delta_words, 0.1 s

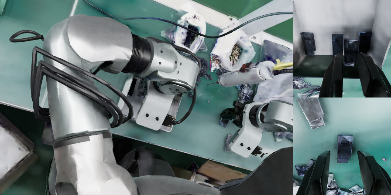R 446 668 16, -1 100 -1, -89 0 45, 33. L 219 640 78, -1 100 -3, -95 0 33, 18. Camera 689, 32 94 8, 95 -32 0

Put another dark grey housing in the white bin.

R down 6 tipaway 0 close 2 L left 1 down 19 away 3 tipaway 1 close 6
